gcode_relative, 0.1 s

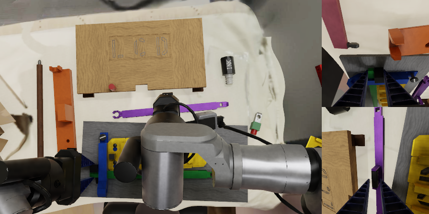R 364 -37 38, 39 -15 -91, -92 -10 -37, 23. L 211 160 6, 0 -30 -95, 100 0 0, 33. Camera 304 1 749, 10 -3 -100, 0 -100 3

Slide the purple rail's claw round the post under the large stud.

T1 G91 G1 X-2.6 Y-0.1 Z5.1 A-0.1 B0.0 C-0.1 S28.8
T2 G91 G1 X0.0 Y0.0 Z0.0 A0.0 B0.0 C0.0 S0.0
